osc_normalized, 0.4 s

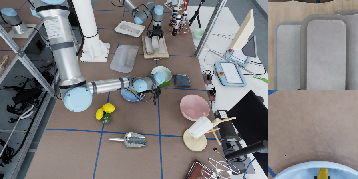R 442 -488 27, -38 17 -91, -42 -91 0, 17. L 576 121 73, 0 0 -100, -100 -6 0, 75. Camera 431 -1119 1007, -3 56 -83, 100 5 0

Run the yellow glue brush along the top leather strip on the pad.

[-0.001, -0.002, -0.001, 0.000, 0.000, 0.000, 0.86, 0.252, 0.009, -0.201, 0.000, 0.000, 0.000, -0.67]
